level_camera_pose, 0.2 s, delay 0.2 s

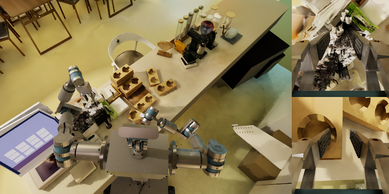R 27 1334 558, 2 89 46, 44 -42 79, 39. L -394 1137 602, 0 100 0, 100 0 -9, 40. Camera 1406, 1 87 48, 100 -2 0
R507834390502589546544458579039 L402784401500600500600500491040

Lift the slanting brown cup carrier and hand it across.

R507834389502589546544458579026
